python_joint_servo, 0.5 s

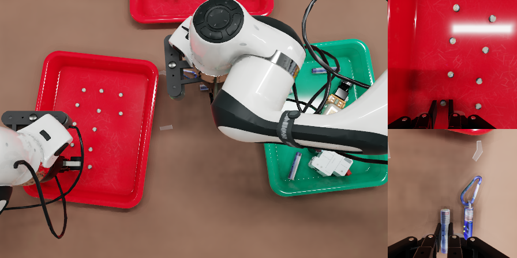R joints 12 58 39 -83 -42 125 -30, 524 -51 19, -1 0 -100, 100 6 -1, 13. L joints -16 14 -15 -150 11 163 -41, 349 286 21, 0 0 -100, -1 -100 0, 21. Camera 307 -18 865, 14 2 -99, -2 -100 -2
right.servo_j([0.209, 1.004, 0.685, -1.451, -0.730, 2.185, -0.528])
right.gripper.move(0.013)
left.servo_j([-0.277, 0.252, -0.268, -2.626, 0.193, 2.847, -0.718])
left.gripper.move(0.021)

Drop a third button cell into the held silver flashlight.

right.servo_j([0.218, 1.022, 0.674, -1.436, -0.733, 2.196, -0.525])
right.gripper.move(0.000)
left.servo_j([-0.278, 0.263, -0.263, -2.623, 0.203, 2.855, -0.725])
left.gripper.move(0.020)
